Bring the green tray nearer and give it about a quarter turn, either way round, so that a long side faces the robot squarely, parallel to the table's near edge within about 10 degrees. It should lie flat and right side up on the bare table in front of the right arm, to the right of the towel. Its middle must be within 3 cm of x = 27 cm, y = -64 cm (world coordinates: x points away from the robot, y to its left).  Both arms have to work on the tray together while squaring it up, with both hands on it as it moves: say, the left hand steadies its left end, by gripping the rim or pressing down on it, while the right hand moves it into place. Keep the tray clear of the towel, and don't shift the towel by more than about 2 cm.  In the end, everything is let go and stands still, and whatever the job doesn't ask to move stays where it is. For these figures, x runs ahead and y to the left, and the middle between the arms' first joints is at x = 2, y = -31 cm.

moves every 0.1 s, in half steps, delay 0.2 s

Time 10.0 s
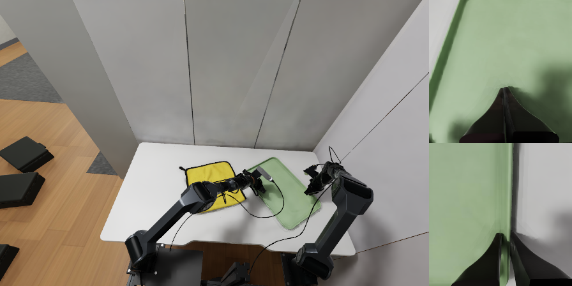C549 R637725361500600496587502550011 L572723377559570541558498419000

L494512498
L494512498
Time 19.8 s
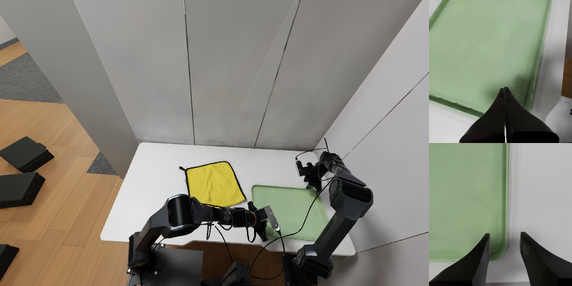C549 R627708366502600502507498600036 L562707315564575516525500403000

R505474512506502498500 L516442495501504482500
R503476510506502498500 L518442495501504482500
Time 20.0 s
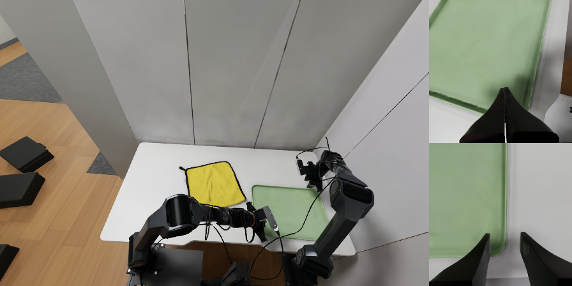C549 R628707366502600502507498600036 L561707315563576516525500403000

R503476510506502498500 L518440495501504482500
R503478512506502498500 L518442495501504482500
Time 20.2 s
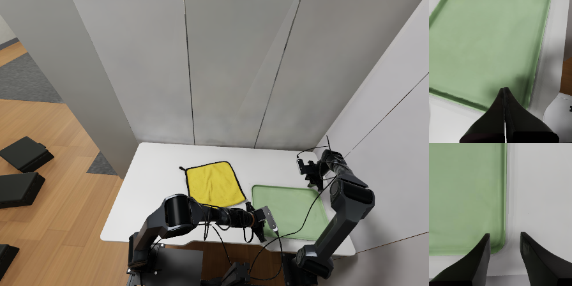C549 R628705366503600503507497600036 L560707315563576516525500403000

R505484512 L520444495501504482500
R505488512 L524446495501504482500
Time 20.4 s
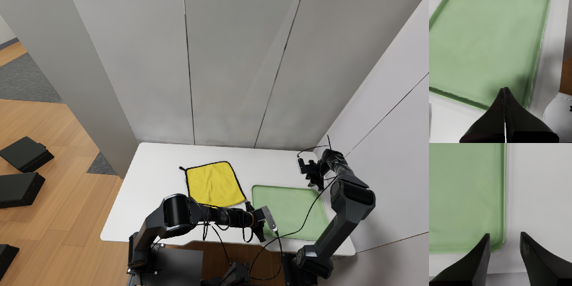C549 R627704366503600503507496600036 L560706315563576517525500403000

R505492510 L526448495501504482500
R505492510 L526448495501504482500
